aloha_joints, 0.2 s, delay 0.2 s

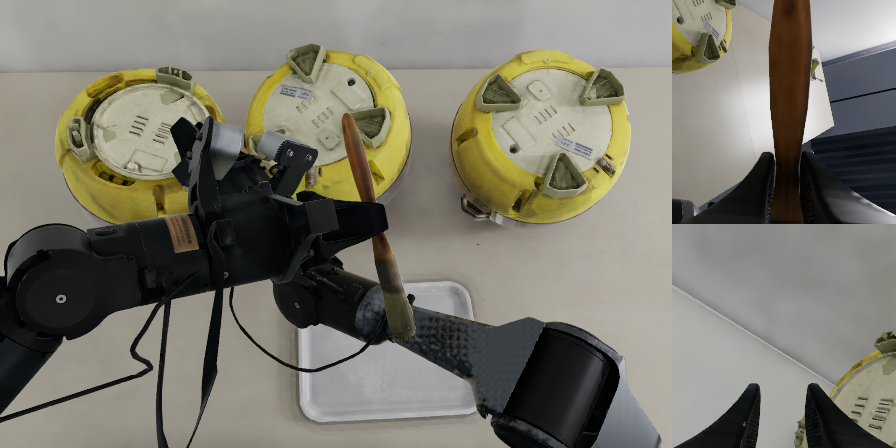R joints 60 115 -82 32 -41 33, 371 175 322, 77 63 13, 40 -31 -86, 25. L joints -43 67 -78 -40 43 -28, 202 -14 444, 35 -88 -33, -22 -42 88, 14. Camera -3 -11 863, 44 4 -90, 2 -100 -4
[-0.742, 1.175, -1.356, -0.692, 0.755, -0.492, 0.15, 1.045, 2.000, -1.437, 0.557, -0.718, 0.574, 0.25]

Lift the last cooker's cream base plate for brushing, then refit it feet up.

[-0.755, 1.046, -1.303, -0.672, 0.516, 0.220, 0.00, 1.205, 2.111, -1.548, 0.927, -0.711, 0.806, 0.26]
